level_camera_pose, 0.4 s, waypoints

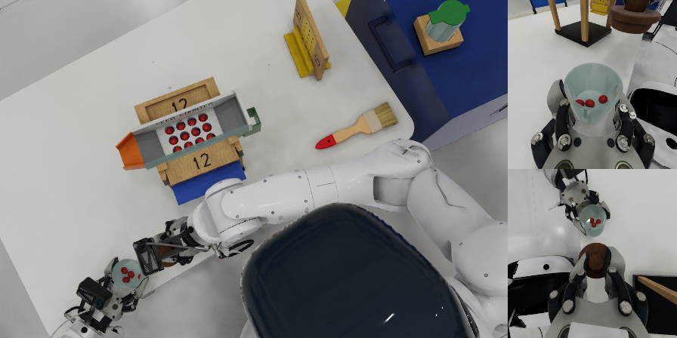R -190 1177 57, -62 74 -27, -39 1 92, 28. L -274 1278 18, 54 18 82, 84 -5 -54, 75. Camera 1314, 0 98 19, 100 0 0
R453794264438574473461501592028 L432820255554518582584495446075

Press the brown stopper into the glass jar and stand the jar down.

R435796256438573472460502592000 L432820255554518582584495446035
